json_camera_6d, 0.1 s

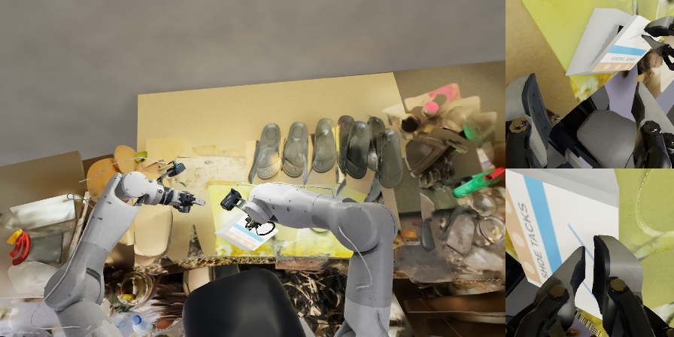R 1 187 1223, -15 36 92, 60 -71 37, 5. L -189 120 1196, 73 27 63, 69 -20 -70, 69. Camera 1226, -2 -48 -88
{"right": {"position": [0.001, 0.187, 1.223], "rotation": [-0.785, -0.610, 0.110, 0.602, -0.707, 0.370], "gripper": 0.005}, "left": {"position": [-0.189, 0.120, 1.196], "rotation": [0.060, -0.941, 0.334, 0.686, -0.205, -0.698], "gripper": 0.069}}

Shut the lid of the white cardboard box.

{"right": {"position": [0.002, 0.191, 1.235], "rotation": [-0.784, -0.612, 0.107, 0.602, -0.706, 0.372], "gripper": 0.004}, "left": {"position": [-0.188, 0.120, 1.196], "rotation": [0.060, -0.941, 0.334, 0.687, -0.204, -0.697], "gripper": 0.070}}
